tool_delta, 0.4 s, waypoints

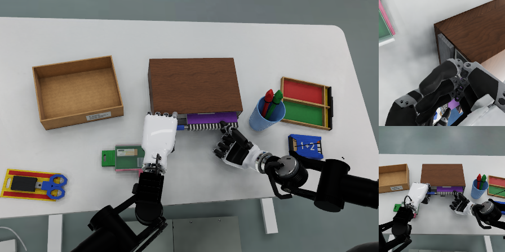R 228 846 335, -39 0 92, 0 100 0, 13, tips -44 126 182, -48 163 202, -49 123 148, -68 130 138, -87 137 128. L 102 845 314, 53 72 45, -3 -51 86, 11, tips 36 117 189, 39 166 199, 43 125 148, 65 130 140, 85 134 133. Camera 911, 15 92 35, 99 -17 0

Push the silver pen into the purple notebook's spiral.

R500500500500500500487t500500500 L497500502500500500489t500500500i500500500
